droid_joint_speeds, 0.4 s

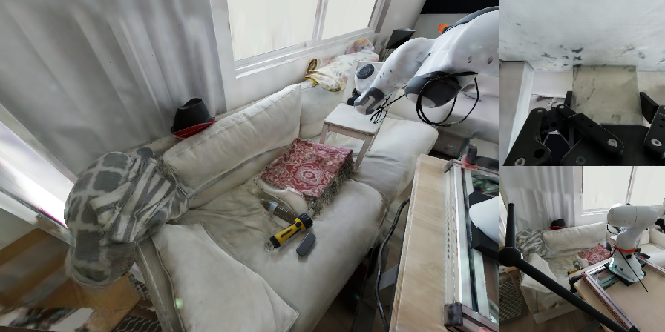R joints -30 95 -52 -53 7 166 69, 439 -758 338, -7 -77 -63, 100 -6 -3, 85. Camera 322 482 825, 48 -54 -69, -78 -62 -7

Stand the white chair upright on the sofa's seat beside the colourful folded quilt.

[-0.07, 0.07, -0.07, 0.15, -0.33, -0.04, 0.36, 0.49]
